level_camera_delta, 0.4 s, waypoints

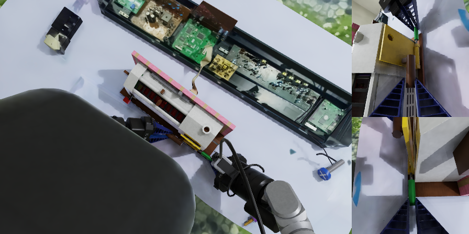R 116 964 35, -56 71 43, 61 0 79, 11. L -23 921 110, 87 49 -3, -41 70 -58, 20. Camera 989, 0 98 18, 100 0 0

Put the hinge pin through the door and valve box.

R494500504500500500489 L500500500500500500499
